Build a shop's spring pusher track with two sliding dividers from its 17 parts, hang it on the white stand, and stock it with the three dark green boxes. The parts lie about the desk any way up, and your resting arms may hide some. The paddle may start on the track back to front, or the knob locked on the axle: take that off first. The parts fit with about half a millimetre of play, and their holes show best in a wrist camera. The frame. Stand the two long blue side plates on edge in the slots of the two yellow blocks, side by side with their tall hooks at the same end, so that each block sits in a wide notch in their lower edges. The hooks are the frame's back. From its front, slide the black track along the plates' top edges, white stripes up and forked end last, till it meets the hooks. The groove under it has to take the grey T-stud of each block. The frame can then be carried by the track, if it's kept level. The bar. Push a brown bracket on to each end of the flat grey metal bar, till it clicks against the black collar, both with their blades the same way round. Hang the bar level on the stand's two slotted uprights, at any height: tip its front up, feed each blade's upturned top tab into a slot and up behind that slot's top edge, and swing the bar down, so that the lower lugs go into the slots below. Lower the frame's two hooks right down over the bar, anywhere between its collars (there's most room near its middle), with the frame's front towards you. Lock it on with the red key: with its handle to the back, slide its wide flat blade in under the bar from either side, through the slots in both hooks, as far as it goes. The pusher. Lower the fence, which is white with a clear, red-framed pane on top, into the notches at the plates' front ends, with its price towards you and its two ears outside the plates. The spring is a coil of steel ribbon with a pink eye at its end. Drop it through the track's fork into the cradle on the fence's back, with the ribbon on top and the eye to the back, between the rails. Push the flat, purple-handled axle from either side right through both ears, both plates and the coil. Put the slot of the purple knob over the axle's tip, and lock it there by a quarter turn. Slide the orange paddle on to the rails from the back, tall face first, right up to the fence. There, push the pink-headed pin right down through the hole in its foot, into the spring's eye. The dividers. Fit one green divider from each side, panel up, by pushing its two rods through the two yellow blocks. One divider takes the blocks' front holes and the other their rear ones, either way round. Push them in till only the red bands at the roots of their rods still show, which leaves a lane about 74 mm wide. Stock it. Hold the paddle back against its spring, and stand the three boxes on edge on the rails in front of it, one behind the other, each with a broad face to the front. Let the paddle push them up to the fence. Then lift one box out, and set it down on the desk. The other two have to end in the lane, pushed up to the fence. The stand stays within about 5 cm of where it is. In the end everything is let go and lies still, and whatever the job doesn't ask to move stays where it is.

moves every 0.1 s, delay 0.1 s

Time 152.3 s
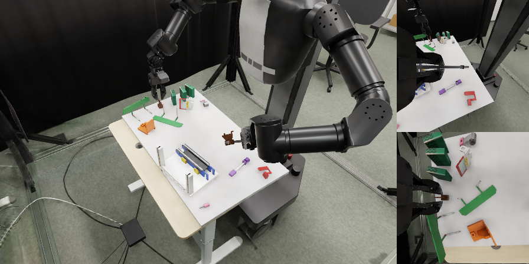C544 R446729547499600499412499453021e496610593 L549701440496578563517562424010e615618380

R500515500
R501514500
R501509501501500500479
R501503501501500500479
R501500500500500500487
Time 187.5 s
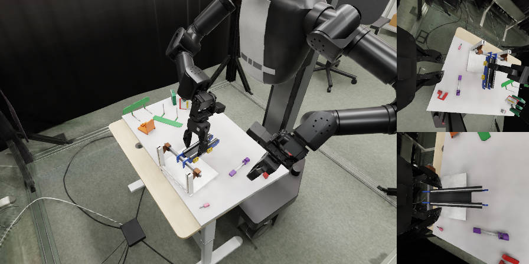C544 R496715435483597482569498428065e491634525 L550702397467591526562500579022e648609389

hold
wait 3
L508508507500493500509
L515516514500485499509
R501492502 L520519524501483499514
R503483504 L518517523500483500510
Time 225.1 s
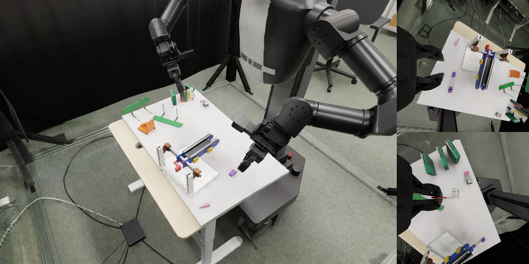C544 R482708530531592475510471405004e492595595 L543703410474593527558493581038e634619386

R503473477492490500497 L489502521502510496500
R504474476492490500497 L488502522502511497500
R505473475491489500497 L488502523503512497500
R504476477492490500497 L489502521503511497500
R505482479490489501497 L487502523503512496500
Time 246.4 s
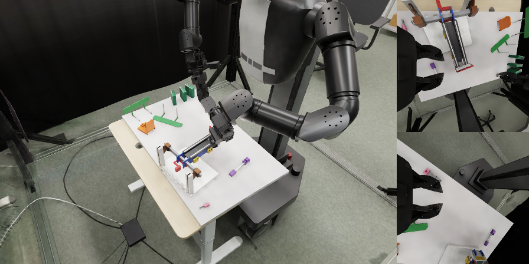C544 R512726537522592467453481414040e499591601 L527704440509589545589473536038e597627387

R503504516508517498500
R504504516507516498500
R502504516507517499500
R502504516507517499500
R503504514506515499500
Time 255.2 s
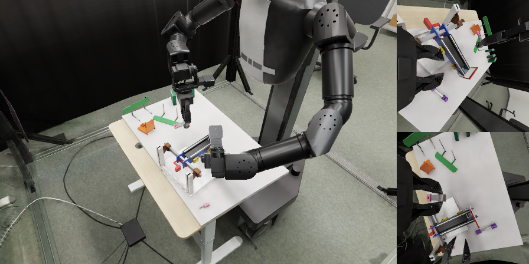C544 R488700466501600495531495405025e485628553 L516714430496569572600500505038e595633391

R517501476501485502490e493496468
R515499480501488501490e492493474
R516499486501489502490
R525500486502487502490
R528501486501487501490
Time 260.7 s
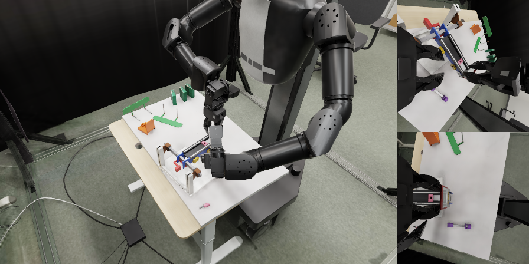C544 R518711456497600499569501427038e483625530 L516714430496569572600500505038e595632391

hold
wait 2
L507506499496507502500
L514512498492514504500
L517516498490516503500
L518516498490515503500
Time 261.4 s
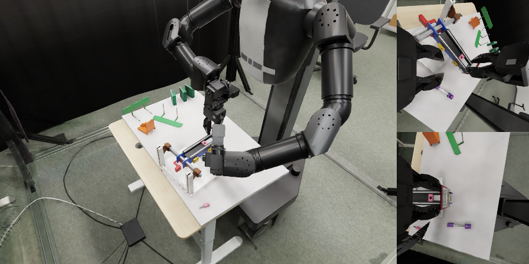C544 R518711456497600499569501427039e483625530 L519717430502574567600504492038e594632391

R500486500 L517515498490515504500
R501472500 L517515498491516504500
R499478498 L517514498491516503500
R498492498 L517515498491516503500
R498499500 L517514499491517504500
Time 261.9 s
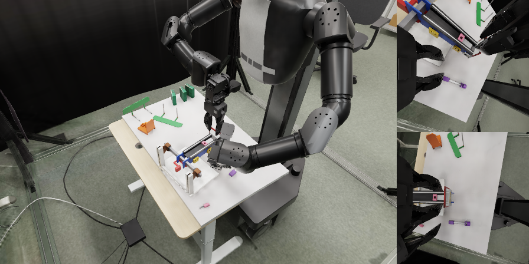C544 R518704456498600499569501428039e481623530 L528725428514585550593506463038e593632391

Re496493499 L517514499491516503500
Re495492499 L516513499492515502500
R498499500 L514511499494513502500
L511509500495510502500
L506505501497506501500
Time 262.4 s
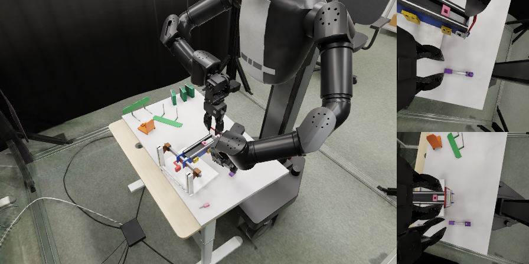C544 R518704456498600499569501427039e480622529 L536732426521593531579503438038e593632391

L506504500498505501500
L507506499497505501500
L507506500497505501500
L507506500497506501500
Re496494499 L508506500497506500500
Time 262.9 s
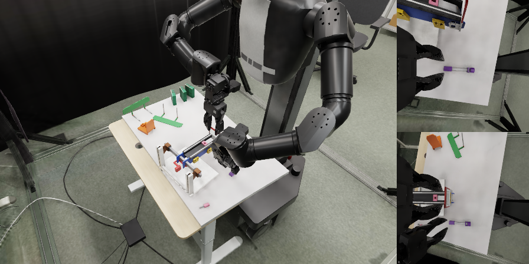C544 R518704456498600499569501427039e480621529 L538733426522594525573501432038e593632391

Re496493499 L507505501498505500500
L504503501499503500500
L502501501
hold
hold
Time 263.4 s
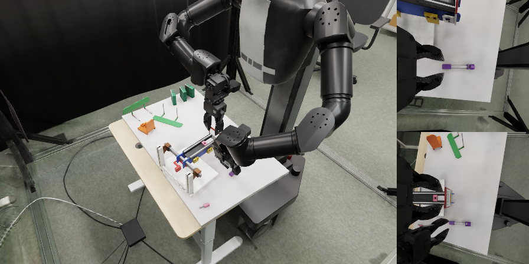C544 R518704456497600499569501427039e479620529 L540735426523595521569500428038e593632391

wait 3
L503509502500501501500
L504517505
L506519506
L505517505
L503510502499500500462
L503504500499500500462
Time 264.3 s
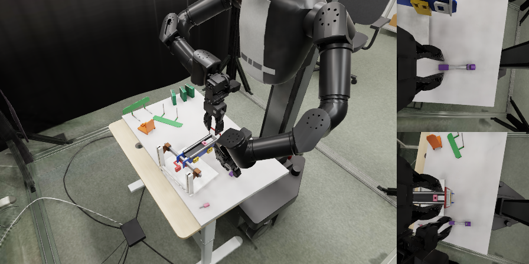C544 R518704456497600499569501427039e479620529 L541742428522595520568500427029e592634394

L501500500500500500471
L501501500500500500482
L501501500500500500481
L501501500500500499481
L501494500
L501488499
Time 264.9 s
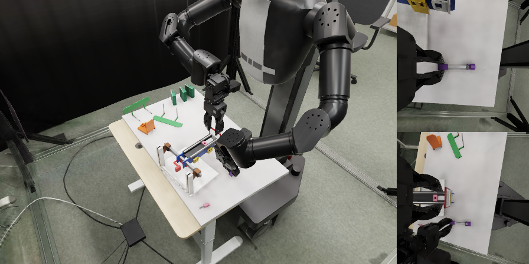C544 R518704456497600499569501427039e479620529 L542742428523595520568499427019e593634393

L499480499
L498474498
L497483499
L498494499
hold
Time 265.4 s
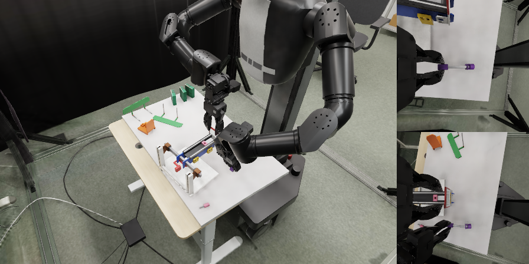C544 R518704456497600499569501427039e479620530 L541734428523595520568499427019e596632391

hold
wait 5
R496493500495506499500 L496485500505494501490
R493487499490512498500 L493471501510489502490
R494490501493509498500 L493477497507492502490
R496489501493509498500 L494477499507492502490
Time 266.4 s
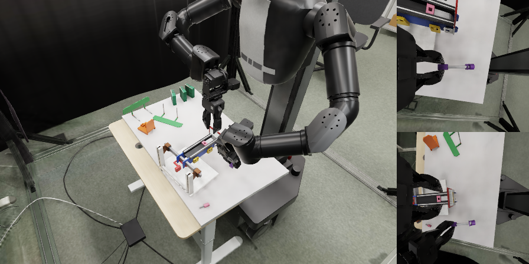C544 R516701455498600491561494421039e478620536 L540727428519594530574506434019e599630388

R493486499490512497500 L493469503510489502490
R494490501493509498500 L494477498507492502490
R494489501493510498500 L494482498508491502490
R493485499490513497500 L493478502511488501490
R490483501489514495500 L492483498511486501490
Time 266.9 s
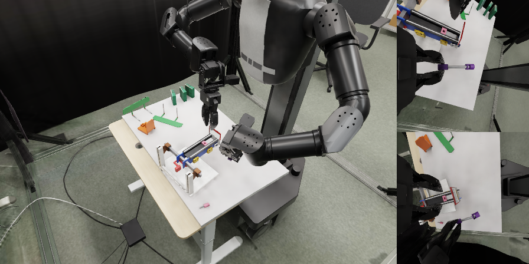C544 R513694454500597476545479413039e479620547 L537714429510587547584518449019e606626385

R491482500488514495500 L491490500511485502490
R489483500488515495500 L494497499510485501490
R492483501489514493500 L495500499510485500490
R491484501489514493500 L494501499511484500490
R490483500489514493500 L494502499510484500490
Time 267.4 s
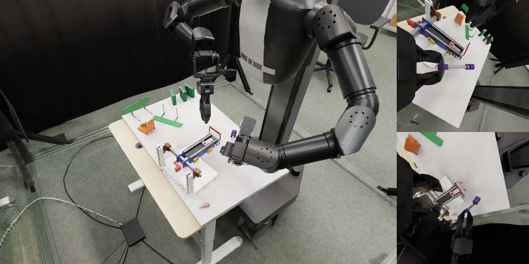C544 R508684453500588453515454413039e482619563 L532710430491574566594528482019e613626385

R492493496490512493500 L495502499509484500490
R492502490490511494500 L495501500510484500490
R496518487496507497500 L495501499509484499490
R497527486 L495502499508485499490
R501519489 L497501500505491500490
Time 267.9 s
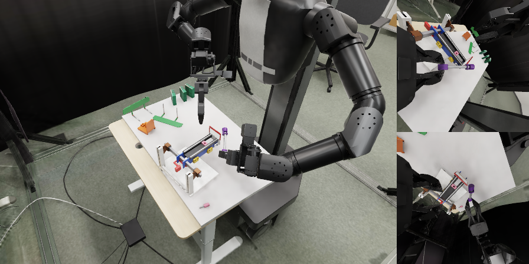C544 R505687447499582442498442418039e485621568 L528710430471562572595528514019e619627386

R500509498e505507499 L497501500505490499490
R500503501e504504503 L493500499507485499490
L495501501508484499490
L496501502508484499490
L495500501508483498490
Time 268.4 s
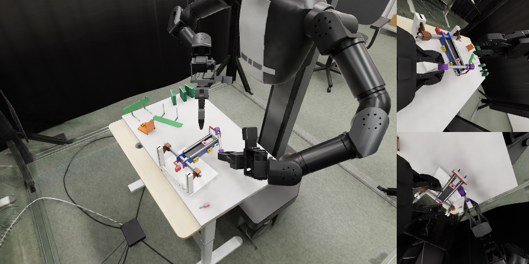C544 R505689446499582443498443418039e486624566 L526710430455555571589524538019e625627388

L495500501507483498490
L494501502507484498490
L494501503507484498490
L492504502505488498490
L493505503503493499490
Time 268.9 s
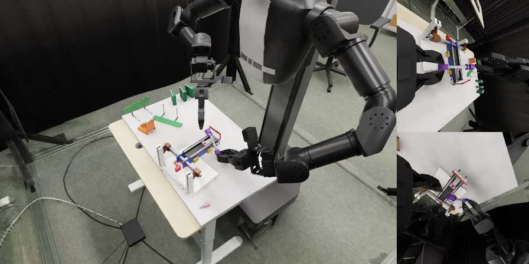C544 R505689446499582443498443418039e486624566 L522711431437549560574513566019e631627390

L491504501502494500490
L493505501502495499490
L494504500502495499490
L493504500501495500490
L494505501501496500490
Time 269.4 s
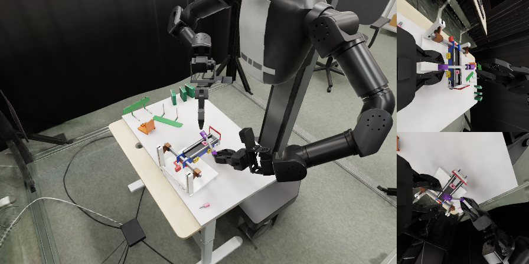C544 R505689446499582443498443418039e486624566 L518713431432548555567511573019e631629392

L496503501
L498502499
L498500499
L498500499
hold
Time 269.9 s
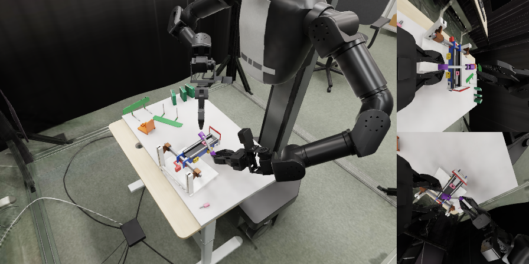C544 R505689446499582443498443418039e486624567 L517713431431547555566510575019e630630393

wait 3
R500504499495500494500
R499508498491501488500
R493513501493502489500
R494511500495502492500
R496509499496502493500
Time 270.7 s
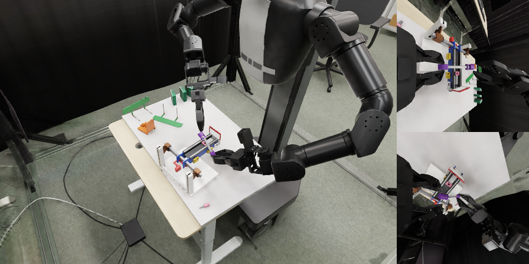C544 R505692445510575434489435425039e487622571 L517713431431547555566510575019e630630393

R498506500498501496500
R498505499
R500504496
R501505495
R502505495
